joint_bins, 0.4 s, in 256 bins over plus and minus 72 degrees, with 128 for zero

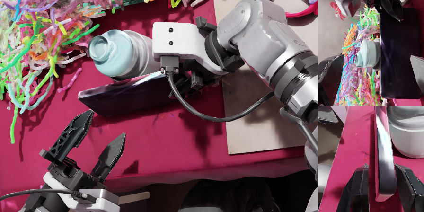R joints -49 -13 39 31 18 22 66, 237 75 44, -26 84 -47, 93 9 -35, 29. L joints 36 28 28 -23 43 -52 -12, 175 159 110, 78 -56 -27, -35 -4 -94, 79. Camera 128 -212 721, 10 42 -90, -7 -90 -43

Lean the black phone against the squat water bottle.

128 126 127 124 129 132 128 95 128 128 128 128 128 128 128 255
